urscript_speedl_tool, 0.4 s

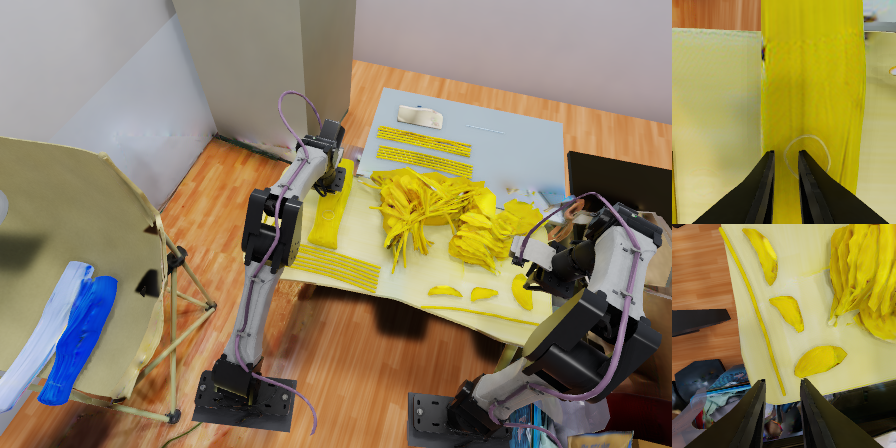R 431 751 309, -23 97 10, 46 2 89, 24. L -9 864 634, 7 95 30, 97 0 -23, 16. Camera 919, 2 86 51, 100 -2 0

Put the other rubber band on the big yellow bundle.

speedl(in_tool([0.000, 0.000, 0.000, 0.00, 0.00, 0.00]), a=5) # right
rq_move(185) # right
speedl(in_tool([-0.029, -0.003, -0.108, 0.00, 0.03, 0.00]), a=5) # left
rq_move(207) # left
